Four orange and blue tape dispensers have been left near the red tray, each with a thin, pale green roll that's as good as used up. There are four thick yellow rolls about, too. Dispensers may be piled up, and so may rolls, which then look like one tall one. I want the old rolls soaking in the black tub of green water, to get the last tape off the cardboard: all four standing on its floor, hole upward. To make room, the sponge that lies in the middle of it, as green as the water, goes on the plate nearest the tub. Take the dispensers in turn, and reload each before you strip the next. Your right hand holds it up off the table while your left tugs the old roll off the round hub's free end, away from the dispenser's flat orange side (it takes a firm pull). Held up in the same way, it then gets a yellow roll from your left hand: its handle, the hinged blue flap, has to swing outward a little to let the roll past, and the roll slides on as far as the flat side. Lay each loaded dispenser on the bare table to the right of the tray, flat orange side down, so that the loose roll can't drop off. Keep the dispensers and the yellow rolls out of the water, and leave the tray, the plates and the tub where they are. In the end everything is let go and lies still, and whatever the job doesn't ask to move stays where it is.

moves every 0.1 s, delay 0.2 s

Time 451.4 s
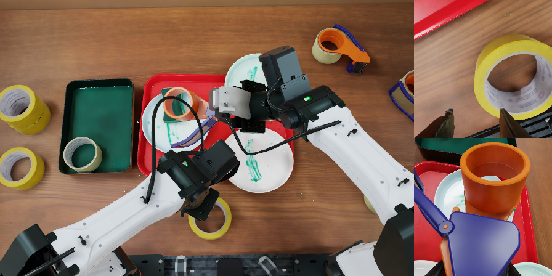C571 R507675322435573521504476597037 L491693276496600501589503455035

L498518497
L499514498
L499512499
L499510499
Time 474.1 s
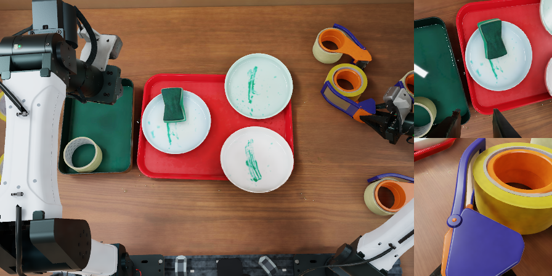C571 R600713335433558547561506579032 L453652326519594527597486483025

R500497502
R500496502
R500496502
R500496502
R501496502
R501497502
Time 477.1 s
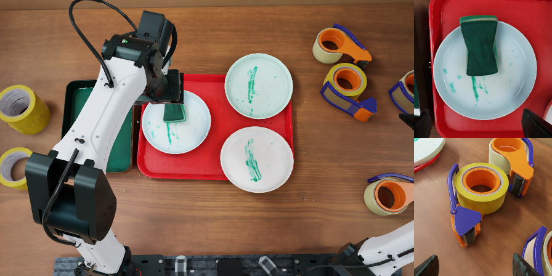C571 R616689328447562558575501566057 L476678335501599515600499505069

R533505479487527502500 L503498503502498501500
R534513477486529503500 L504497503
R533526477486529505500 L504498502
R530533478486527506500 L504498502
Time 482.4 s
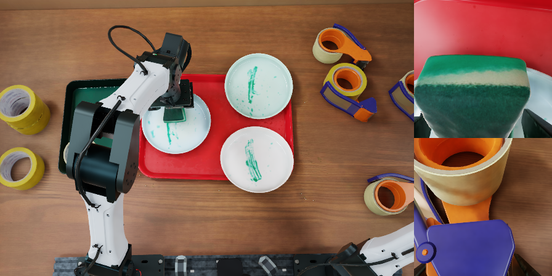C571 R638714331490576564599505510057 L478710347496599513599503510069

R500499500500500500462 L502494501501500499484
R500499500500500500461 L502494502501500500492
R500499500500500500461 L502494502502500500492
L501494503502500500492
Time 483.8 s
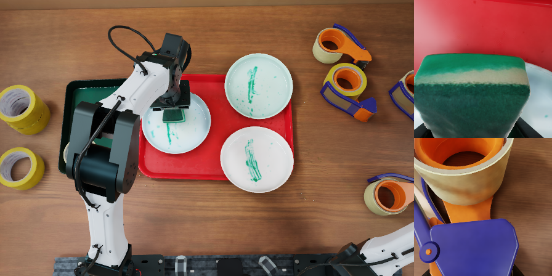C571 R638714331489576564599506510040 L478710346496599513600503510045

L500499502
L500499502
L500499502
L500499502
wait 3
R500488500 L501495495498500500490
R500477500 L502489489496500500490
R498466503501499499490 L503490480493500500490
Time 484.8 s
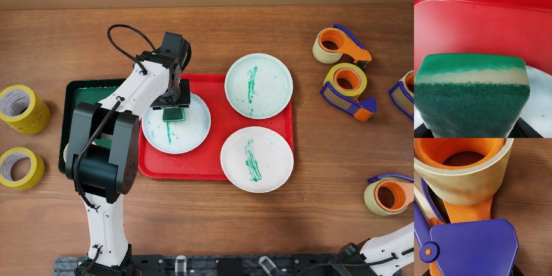C571 R638714331489577563599506510040 L478709347496599514600503510044

R497456506503498497490 L506494476491500499490
R494447514505496494490 L508500475490500499490
R491441518507495493490 L510504475490500498490
R488442519507494492490 L510504477491500498490
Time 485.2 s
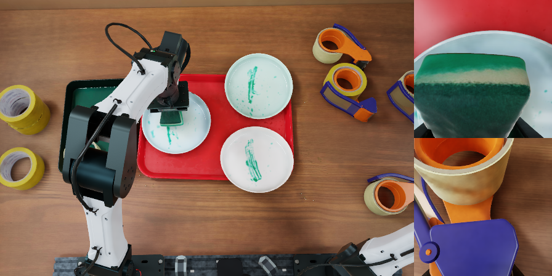C571 R635709330485579560599511510040 L477706342494600507599505510044

R484446518507494493490 L508509481493500498490
R482449517506494494490 L507514484494500498490
R480450517506493494490 L505518484494500499490
R488459514506495494490 L504518484494500499490
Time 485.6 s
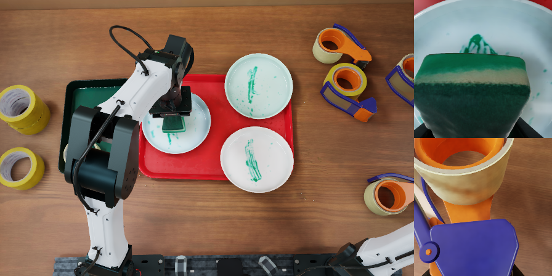C571 R630697335484578560598508517040 L479706338495600501599505509044

R486459513506495494490 L503517484494500500490
R482458513506494495490 L502515485494500500490
R476453515506493494490 L502514485494500500490
R483458514507494494490 L502514486494500500490
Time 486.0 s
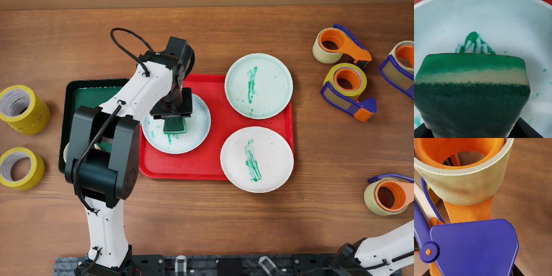C571 R624689338481578559597506524040 L479707338495600501599504509044

R482457512508494494490 L502514486494500500490
R479459511507494495490 L502512489495500500490
R472456512507493495490 L501510492496500500490
R480461511507494495490 L500508495
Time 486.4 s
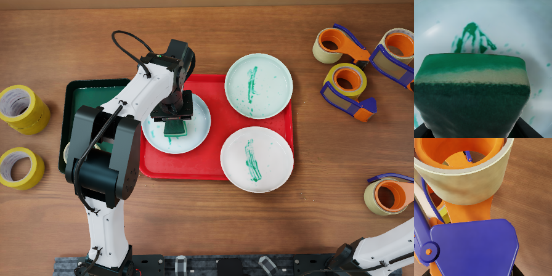C571 R616681342478578559595503531040 L479708336496600499599505509044

R480460510508494495490 L499507496498500500524
R477461509507494495490 L499506497498500500524
R468459510507492495490 L499505498499500500515
R476463508507494496490 L500503500
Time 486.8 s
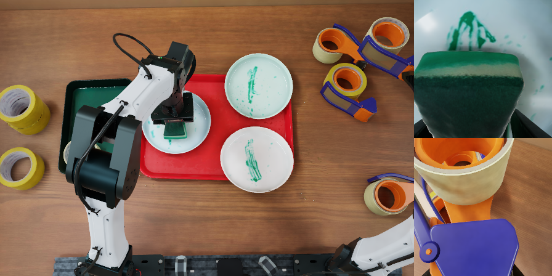C571 R609674345476577559593500538040 L480709334496600497599504509059

R476463507508493496490
R473465505508493496490
R465463506508491496490
R474466505508493496490
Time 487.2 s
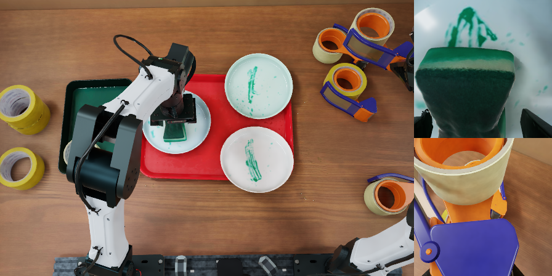C571 R600668347472577558589498545040 L480710334496600497599504509067

R474467504508493496490 L500492500
R470469502508493496490 L499483500
R462469502508491496490 L500475501
R471471501508493497490 L501475506
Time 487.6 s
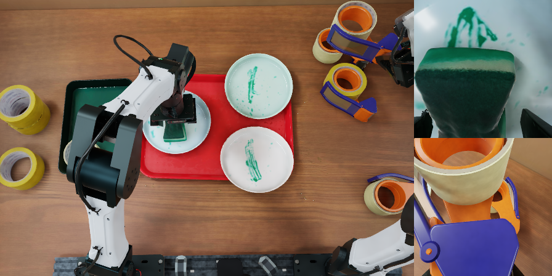C571 R590663349469576557584495553040 L479710334496600496599505509067

R472474499508493497490 L503468512506500499500
R469476498508492497490 L504463511506501499500
R460477497508490497490 L504457511507501499500
R471480497507493498490 L505461512508501498500
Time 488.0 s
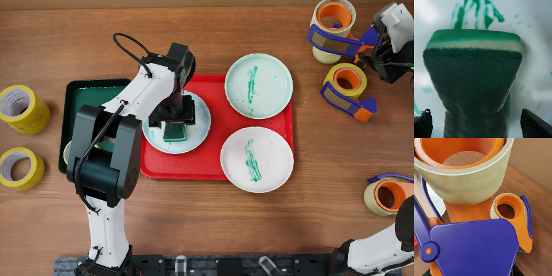C571 R579660350465575556579491561040 L479707332494599491599506509067

R472486495507493498490 L507455510512503498500
R469491494507493498490 L509448508514505498500
R460495490506490498490 L510441505515507499500
R470496491504493499490 L506451505513506499500
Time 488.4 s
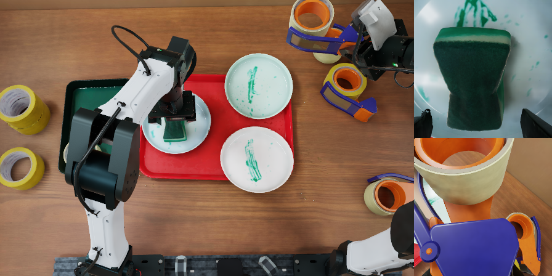C571 R568656350461573557572486568040 L480701332495600493599506508067

R473499490505493499490 L505450506514507500500
R471503489505493499490 L505446504515508501500
R463506485505491499490 L507438503518510502500
R472502488504493500490 L505445506517508501500
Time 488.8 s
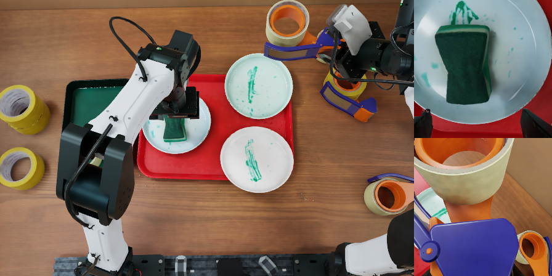C571 R558657348457571555565483574040 L482692330496600501600504504067

R475505487504494500490 L504444505517508501460
R474508486505493499490 L503444503516509502460
R466512482505491499490 L506438500517511502469
R476508485504494500490 L504446503516508501487
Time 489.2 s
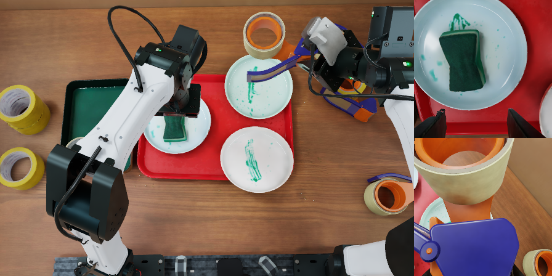C571 R547660345452570553557480579040 L485681329496599511600504496037

R479510485504494500490 L503445502516508501494
R478513484505494500490 L502445500516508502500
R471518481505492500490 L505439499517510502500
R479513484503494500490 L503446500516508501500
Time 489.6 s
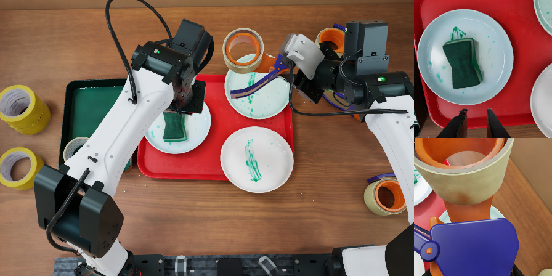C571 R538665341448569550550477584040 L487670327497598521599506489016

R482515484503495500490 L499459502512505500500
R481517485505495500490 L495472501509502501500
R478522481504494500490 L495478501507502501500
R484518484502495500490 L495478501507501501500
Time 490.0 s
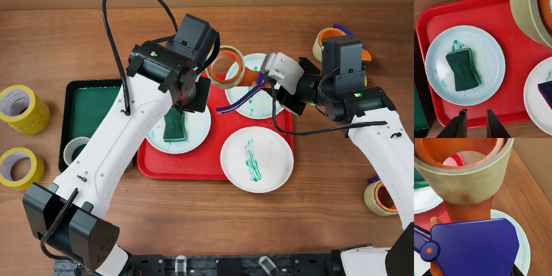C571 R530672337444567548542474587040 L489662326498596529598507483016

R490515487502497500490 L496478501506501500500
R493512491504498501490 L497480501506501500500
R493514490503498500490 L498485501505501499500
R494513490 L499493500
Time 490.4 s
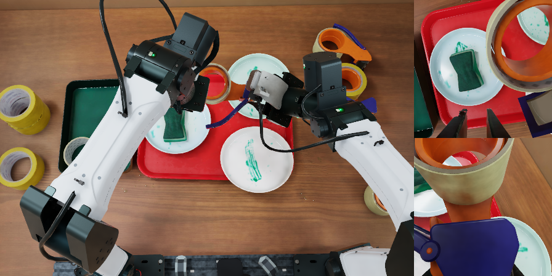C571 R524679333441567545536472589040 L488659326498595532598508482016

R495510493502499500490
R497508494
R498509495501500501490
R498510494501499501490
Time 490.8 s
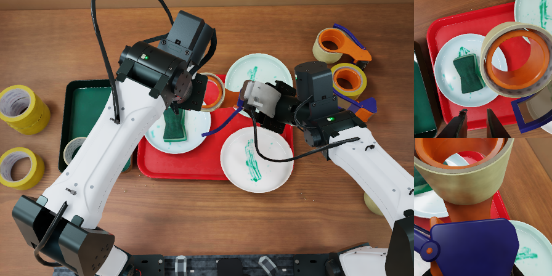C571 R521682330439566545534470589040 L488656326498594535598509482016

R498510494
R498511494
R498509495
R500507496
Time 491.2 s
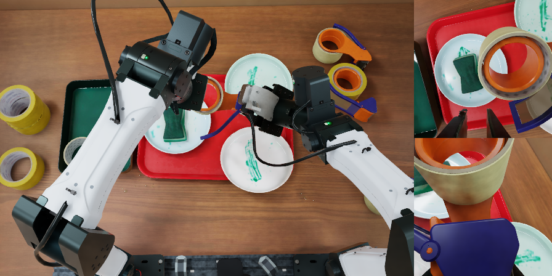C571 R520684330439565545533469589040 L488656326498594535598509482016

R501506497
R501506498
R502506498
R502506498
R501505498
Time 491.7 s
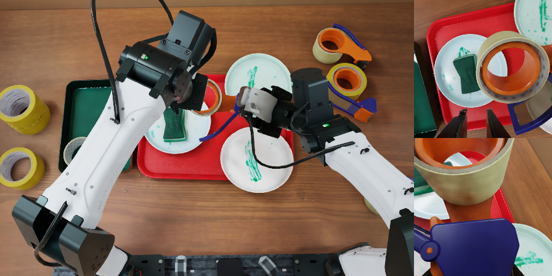C571 R520685329438565545532469589040 L488656326499594535598509482016

R501503499
hold
hold
hold
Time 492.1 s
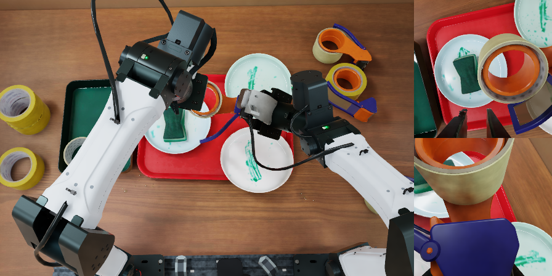C571 R520686329438565545532469589040 L488656326499593535598509482016

hold
hold
L500511504
L501521508
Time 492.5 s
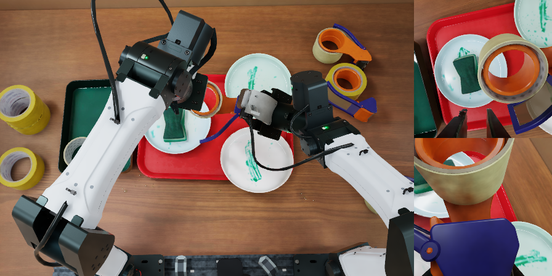C571 R520686328438565545533469589040 L488656326499593535598509482016

L499531507498499501500
L496538503495499502500
L496534500495500503500
L495529499495500502500
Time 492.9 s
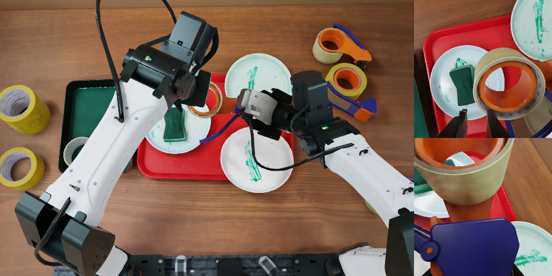C571 R520686328438565545533470589040 L490659330501592540598507482016

L494525499495500502500
L493523499495500502500
L492523499495499502500
L492523499496499502500
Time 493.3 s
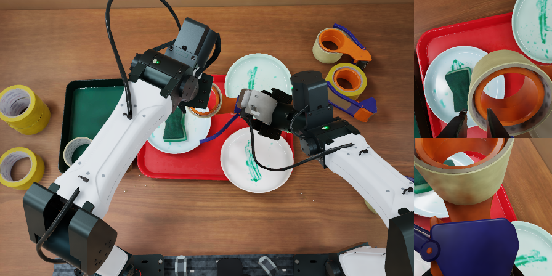C571 R520686328438565545533470589040 L491665331501592539598507482016

L492521498496499502500
L492521497495500502500
L492521498495500502500
L492520497495500502500
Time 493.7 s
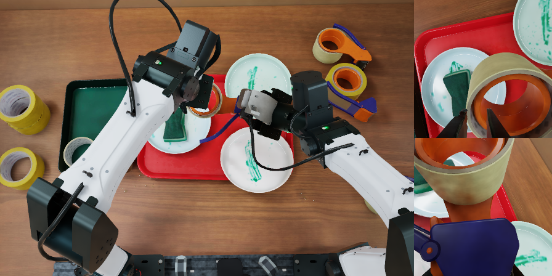C571 R520686328438565545533470589040 L491668332501592539598507482016

L492519496495499502500
L492516495496499502500
L492514495496499502500
L492514495496499502500
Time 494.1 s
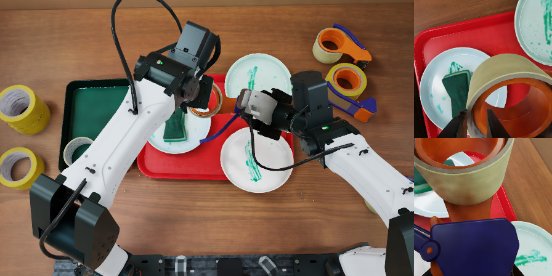C571 R520686328438565545533470589040 L491669333501592539598507482016

L492513495496499502500
L493510496497500502500
L496507498
L498503499
